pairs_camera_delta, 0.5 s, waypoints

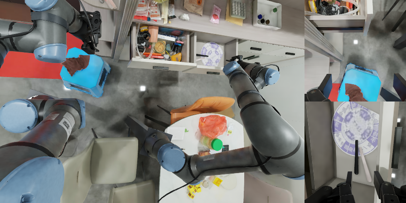R 499 -251 999, -29 -43 86, -11 90 42, 35. L -252 -277 687, 13 -2 99, -1 100 2, 88. Camera 848, 30 2 -95

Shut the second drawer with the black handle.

R: position x=+8 y=+82 z=+33 rotation rx=+18.9 ry=+0.0 rz=+7.7 grip=+1 | L: position x=+0 y=+0 z=+0 rotation rx=+0.0 ry=+0.0 rz=+0.0
